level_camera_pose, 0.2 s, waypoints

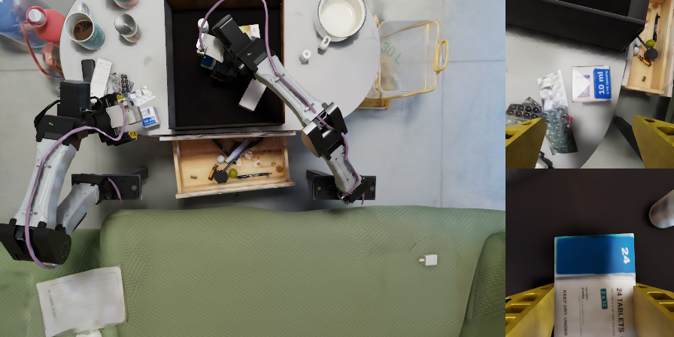R -22 1053 237, -41 91 11, 32 2 95, 62. L -279 996 61, 47 87 14, 29 -1 -96, 77. Camera 1101, 7 99 -8, 100 -7 0
R494763309459591511532502595062 L430749265547587514529499404077

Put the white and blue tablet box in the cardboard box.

R490763310453588512526501596058 L430749265547587514529499404078
